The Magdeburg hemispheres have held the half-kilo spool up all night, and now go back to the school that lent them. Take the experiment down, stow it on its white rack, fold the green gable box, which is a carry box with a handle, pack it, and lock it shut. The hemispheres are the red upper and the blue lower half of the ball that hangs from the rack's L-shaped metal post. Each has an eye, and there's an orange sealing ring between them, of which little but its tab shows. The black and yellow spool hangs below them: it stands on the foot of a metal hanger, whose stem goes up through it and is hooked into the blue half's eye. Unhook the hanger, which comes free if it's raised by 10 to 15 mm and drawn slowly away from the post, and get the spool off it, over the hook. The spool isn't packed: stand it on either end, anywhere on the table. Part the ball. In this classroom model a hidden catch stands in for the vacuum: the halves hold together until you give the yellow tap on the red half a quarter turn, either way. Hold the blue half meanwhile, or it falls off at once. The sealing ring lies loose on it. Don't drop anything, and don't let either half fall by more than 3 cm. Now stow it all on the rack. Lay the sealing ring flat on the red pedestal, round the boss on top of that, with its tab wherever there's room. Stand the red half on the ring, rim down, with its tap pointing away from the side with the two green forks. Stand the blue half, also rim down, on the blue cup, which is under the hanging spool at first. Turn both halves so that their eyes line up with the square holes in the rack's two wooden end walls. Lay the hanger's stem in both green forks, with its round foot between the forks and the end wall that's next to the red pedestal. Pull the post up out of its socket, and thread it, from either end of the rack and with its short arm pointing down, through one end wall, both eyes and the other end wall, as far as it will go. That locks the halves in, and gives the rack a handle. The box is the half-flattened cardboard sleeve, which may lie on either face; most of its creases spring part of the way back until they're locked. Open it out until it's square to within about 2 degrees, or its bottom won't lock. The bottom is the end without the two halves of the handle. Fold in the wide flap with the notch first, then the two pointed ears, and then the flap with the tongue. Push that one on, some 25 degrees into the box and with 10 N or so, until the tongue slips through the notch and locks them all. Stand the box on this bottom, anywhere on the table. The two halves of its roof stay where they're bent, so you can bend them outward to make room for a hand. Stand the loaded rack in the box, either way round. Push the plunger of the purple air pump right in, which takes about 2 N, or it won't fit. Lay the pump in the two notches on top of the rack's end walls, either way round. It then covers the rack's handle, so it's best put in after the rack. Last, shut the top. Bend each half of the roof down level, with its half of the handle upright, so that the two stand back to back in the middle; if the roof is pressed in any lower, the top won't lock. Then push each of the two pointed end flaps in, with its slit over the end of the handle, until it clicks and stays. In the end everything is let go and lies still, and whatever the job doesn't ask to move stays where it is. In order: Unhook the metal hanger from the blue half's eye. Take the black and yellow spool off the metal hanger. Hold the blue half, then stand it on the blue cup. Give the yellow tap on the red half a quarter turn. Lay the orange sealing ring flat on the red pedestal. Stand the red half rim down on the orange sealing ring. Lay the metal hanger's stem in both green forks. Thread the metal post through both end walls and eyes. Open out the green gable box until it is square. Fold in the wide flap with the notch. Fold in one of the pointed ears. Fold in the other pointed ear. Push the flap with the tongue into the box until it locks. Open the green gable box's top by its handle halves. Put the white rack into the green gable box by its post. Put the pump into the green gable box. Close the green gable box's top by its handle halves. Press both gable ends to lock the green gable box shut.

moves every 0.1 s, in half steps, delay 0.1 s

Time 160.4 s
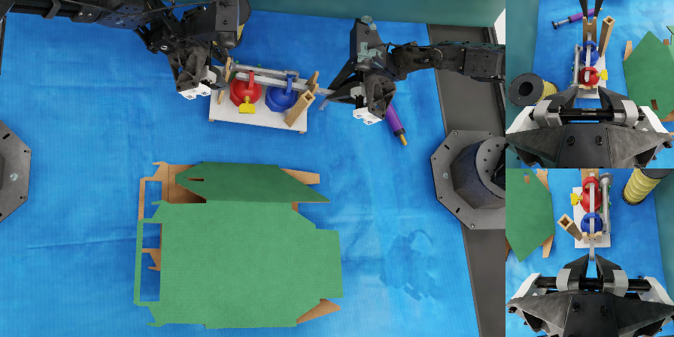C568 R576703357447585503508501600010 L527700360570572498497501400040

L504498498
L504498498
L504498498
L504498498
L506498496
L504498498
L504498498
L504498498
L504496498
L504496498
L504496498
L504498496
L502496496
L502498496
L502496496
R498494504500498500491 L502498496
R496488508502494498491 L502498496
R498494506 L502498498
R502500504500498498491 L502498500
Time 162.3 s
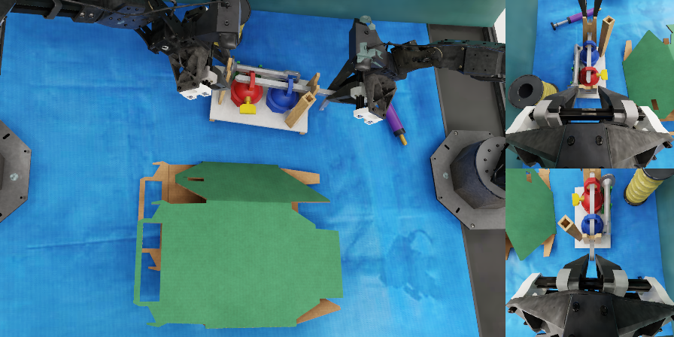C568 R576702357448586502505501600010 L528700360570572498495502400040

L510494500
R502500504 L518492501
R502498506 L520494501
R500498508 L520494503
R500498508 L518494505
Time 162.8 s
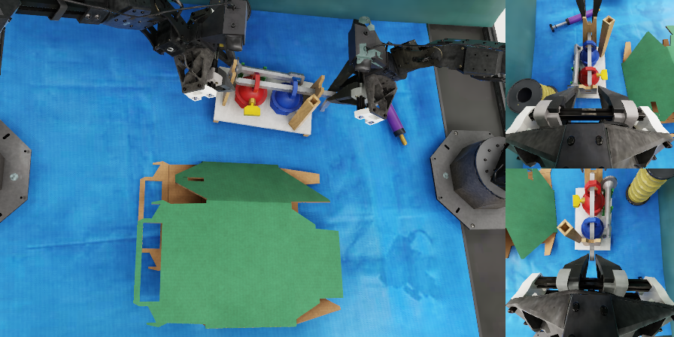C568 R577702356449586501504502600010 L531700359569572498495502400040

R500498508 L518494503
R500498508 L518494503
R500498508 L518494503
R500500506 L520492503
R500498504 L520494501
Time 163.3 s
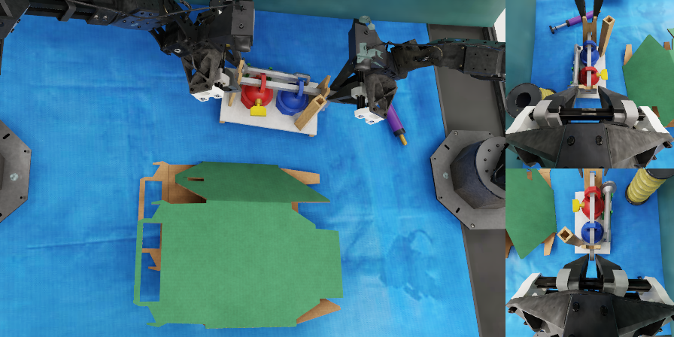C568 R577702357449586501505501600010 L533700359569572498495502400040

L522492501
L522492499
L520492501
L518494499
L512498499
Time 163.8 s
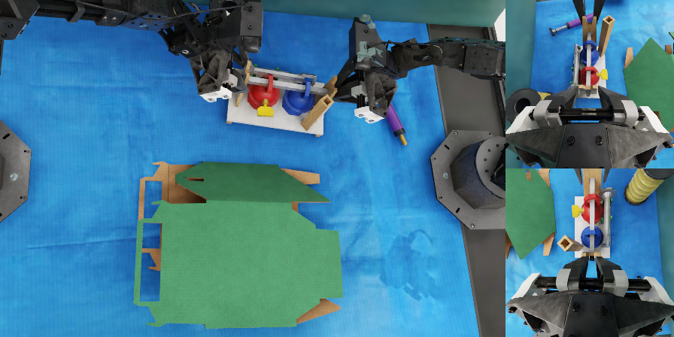C568 R577702357449586501505501600010 L536700359569572498495502400040

L506498498
R498500498 L504498496
L506498496
L506498496
L504498496
